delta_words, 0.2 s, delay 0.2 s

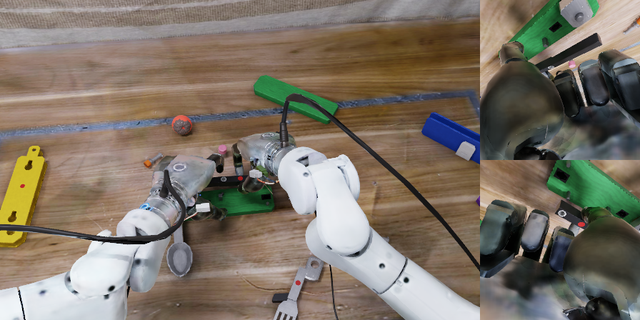R 0 830 534, -28 96 1, 2 1 -100, 11, tips -5 -149 240, -7 -167 241, 5 -144 145, 30 -140 147, 46 -147 132. L -42 818 501, 23 94 25, -11 -23 97, 69, tips -54 126 237, -53 207 234, -22 150 141, 1 149 140, 15 160 128. Camera 881, 0 82 57, 100 0 0

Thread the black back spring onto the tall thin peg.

R left 3 down 7 near 2 tipaway 0 close 11t500500500l500500500 L right 0 tipaway 0 open 2t500500500i500500500
